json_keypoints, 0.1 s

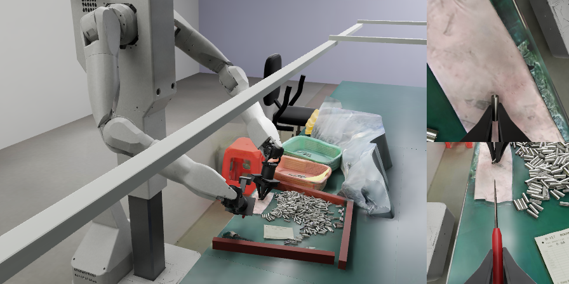R 566 -163 87, -4 79 -61, 100 5 0, 10. L 554 70 22, -13 -24 -96, -89 45 1, 6. Base. Camera 1042 -1500 873, -39 85 -34, 91 42 0
{"right": {"points": [570.0, -257.8, 160.4, 550.9, -164.0, 86.5, 580.5, -162.5, 86.7]}, "left": {"points": [569.3, 98.6, 138.1, 542.5, 76.0, 22.6, 565.6, 64.3, 22.4]}, "base": [0.0, 0.0, 0.000]}

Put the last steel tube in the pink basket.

{"right": {"points": [569.4, -255.6, 161.0, 555.3, -161.5, 87.2, 575.3, -160.6, 87.3]}, "left": {"points": [570.0, 97.1, 142.6, 545.9, 71.4, 27.4, 563.8, 62.6, 27.4]}}
